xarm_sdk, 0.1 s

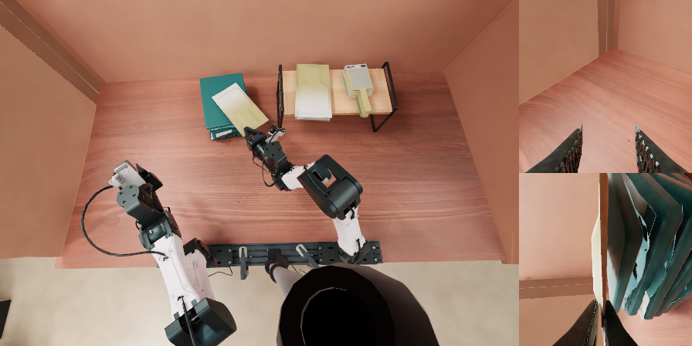R 437 88 122, 82 56 -9, -7 -6 -100, 5. L 256 429 223, 78 56 -28, 58 -81 0, 39. Camera 16 35 900, 31 1 -95, -2 -100 -2
right.set_servo_cartesian([437.1, 88.3, 122.1, -95.4, -0.6, -55.6])
right.set_gripper_position(51)
left.set_servo_cartesian([255.6, 429.5, 223.2, 179.2, -73.6, 36.4])
left.set_gripper_position(365)

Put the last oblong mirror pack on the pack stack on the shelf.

right.set_servo_cartesian([432.8, 82.9, 212.1, -90.8, -0.1, -56.2])
right.set_gripper_position(0)
left.set_servo_cartesian([255.6, 429.4, 222.9, 179.2, -73.5, 36.4])
left.set_gripper_position(367)
